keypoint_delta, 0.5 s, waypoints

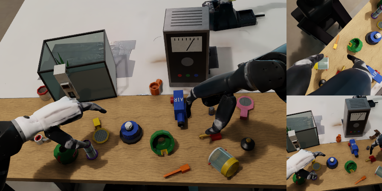R 43 542 362, -42 84 -33, -61 0 79, 50, tips -18 68 182, -20 140 190, -26 87 129, -44 91 126, -64 96 121. L -207 574 392, 63 77 -12, 57 -35 74, 79, tips 8 78 158, 8 178 161, 19 114 109, 36 109 105, 54 114 103. Camera 710, -11 76 64, 99 14 0

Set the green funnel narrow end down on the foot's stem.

R549461474507505500502504509t500500500i500499500 L560500509480529479448519505
